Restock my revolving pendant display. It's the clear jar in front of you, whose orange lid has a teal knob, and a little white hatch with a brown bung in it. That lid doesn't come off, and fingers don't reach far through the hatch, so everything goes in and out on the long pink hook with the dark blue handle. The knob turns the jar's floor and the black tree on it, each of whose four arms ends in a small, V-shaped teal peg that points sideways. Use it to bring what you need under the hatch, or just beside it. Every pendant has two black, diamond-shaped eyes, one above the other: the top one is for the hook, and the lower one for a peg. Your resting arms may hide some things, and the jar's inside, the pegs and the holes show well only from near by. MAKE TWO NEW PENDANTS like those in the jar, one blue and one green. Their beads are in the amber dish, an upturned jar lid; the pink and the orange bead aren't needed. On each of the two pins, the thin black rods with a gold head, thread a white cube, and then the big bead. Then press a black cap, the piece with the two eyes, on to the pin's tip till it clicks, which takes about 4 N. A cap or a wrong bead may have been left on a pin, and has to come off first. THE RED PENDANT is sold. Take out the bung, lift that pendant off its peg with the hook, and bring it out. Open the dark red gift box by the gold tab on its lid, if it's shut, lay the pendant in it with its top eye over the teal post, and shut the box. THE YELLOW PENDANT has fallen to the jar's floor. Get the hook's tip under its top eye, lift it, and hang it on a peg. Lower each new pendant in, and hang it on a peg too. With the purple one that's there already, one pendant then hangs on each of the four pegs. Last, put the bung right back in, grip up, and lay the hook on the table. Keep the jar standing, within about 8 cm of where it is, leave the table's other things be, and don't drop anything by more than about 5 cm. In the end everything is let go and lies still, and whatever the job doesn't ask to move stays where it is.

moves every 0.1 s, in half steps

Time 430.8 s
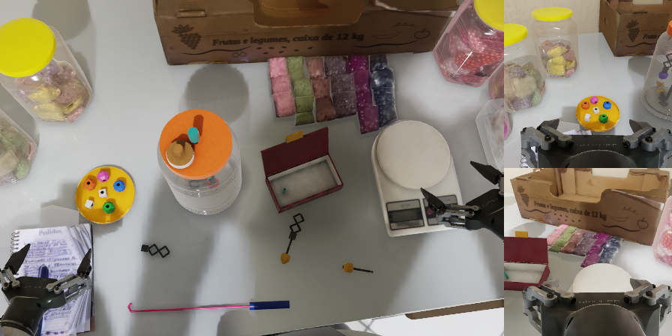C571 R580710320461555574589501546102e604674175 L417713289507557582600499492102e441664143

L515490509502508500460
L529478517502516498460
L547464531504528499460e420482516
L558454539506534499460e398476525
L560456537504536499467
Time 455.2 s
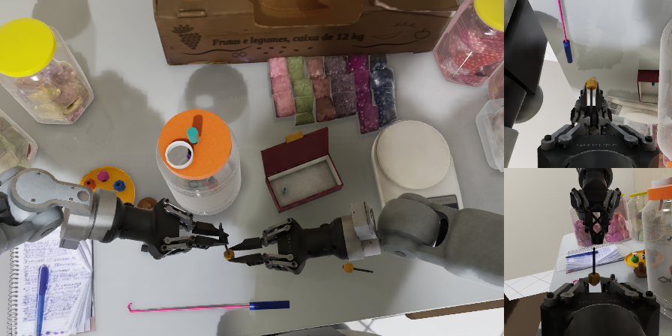C571 R486719285403524490495520598017e638671261 L487704288587549494495521598013e378604243

L500482500
L503482496
L503482496
L503482496
L503482496
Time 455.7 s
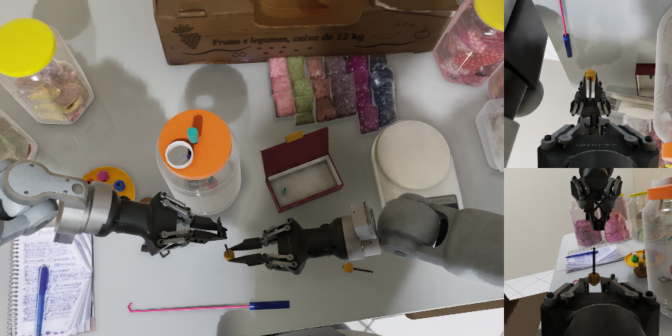C571 R486719285403524490495520598017e638671261 L487700290587549494495520598013e378603240

L503482496
L503482496
L503482496
L503490494
L503496494
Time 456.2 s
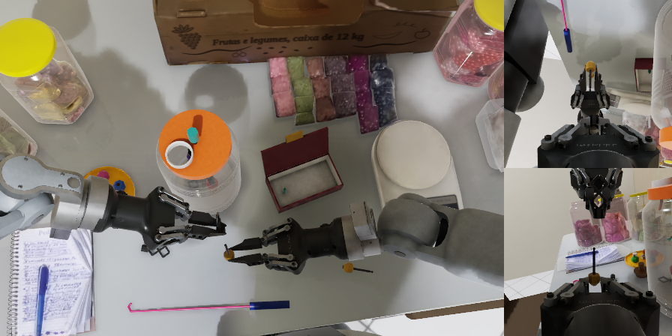C571 R486719285403524490495520598017e638671261 L487696290587549494495520598013e377602238

L503500492
L503500492
L503500492
L503500492
L501500496
hold
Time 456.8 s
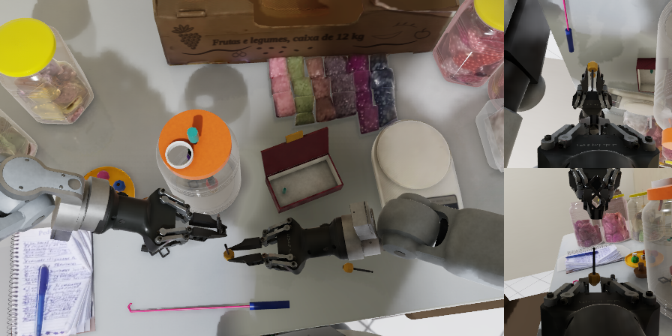C571 R486719285403524490495520598017e638671261 L487696290587549494495521598013e377602238

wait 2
L499502496493496503490
L497506493487492504490
L498506489481490507490
L494510487476486508490
L497510485474486510490
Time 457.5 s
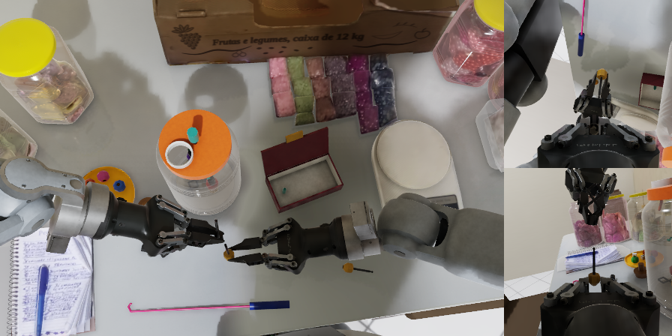C571 R486719285403524490495520598017e638671261 L486698287585553493485536592013e377601236

L497510483474486510490
L497508485474488510490
L495510485474486510490
L492512486474486510490
L495510485474486508490
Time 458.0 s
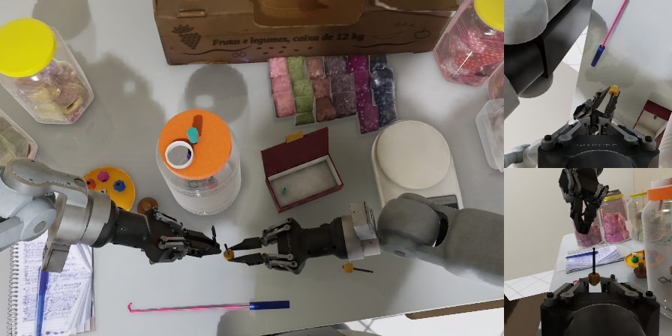C571 R486719285403524490495520598017e638671261 L484701283581558491470556577013e378599235

L495512485474486510490
L495512485474488510490
L497506491464478510490
L498502498454466510490
L500502498441456510490
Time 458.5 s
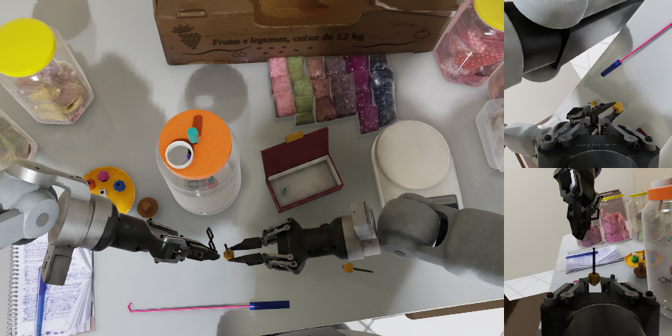C571 R486719285403524490495520598017e638671261 L484702282579560488449575542013e380594238

L500502498431448510490
L497502495429448512490e543434554
L497504495429450512490e566412577
L492508497428450516490
L492508497426448515490
